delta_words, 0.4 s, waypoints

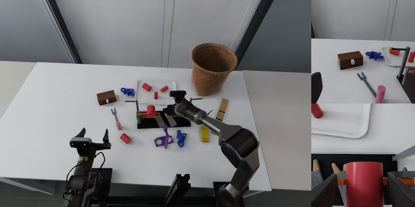R 130 823 518, 0 85 52, 100 -4 6, 63. L -252 737 348, 5 14 99, 100 -2 -5, 100. Camera 937, 1 83 56, 100 -2 0

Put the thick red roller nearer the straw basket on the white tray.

R right 2 down 10 tipnear 1 close 4
